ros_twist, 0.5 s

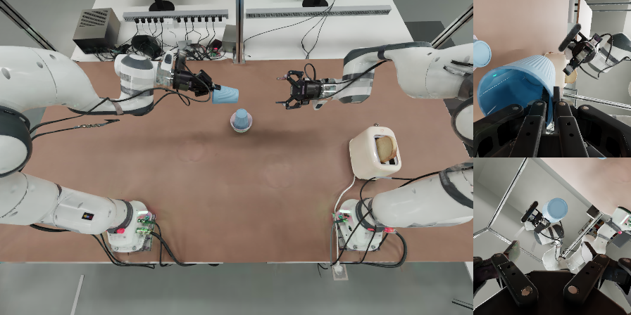R 474 -140 311, -1 100 0, -80 -1 -61, 85. L 478 102 326, 1 -94 -35, 3 -35 94, 4. Camera -52 19 932, 35 1 -94, 0 -100 -1

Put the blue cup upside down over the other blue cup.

right_twist: {linear: {x: -0.003, y: 0.060, z: 0.001}, angular: {x: 0.00, y: 0.00, z: 0.00}}
right_gripper: {position: 0.085}
left_twist: {linear: {x: -0.001, y: -0.067, z: 0.011}, angular: {x: -0.22, y: -0.01, z: -0.01}}
left_gripper: {position: 0.000}
